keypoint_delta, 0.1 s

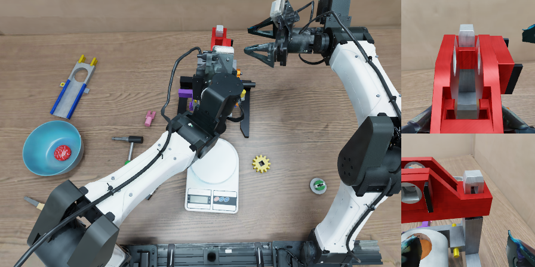R 117 522 439, -95 25 21, 21 -1 98, 60. L 32 533 375, 8 29 95, 100 1 -9, 36. Camera 792, -1 94 35, 100 1 0

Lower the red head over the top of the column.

R500500500499500496501500504 L501512497468492505539493499
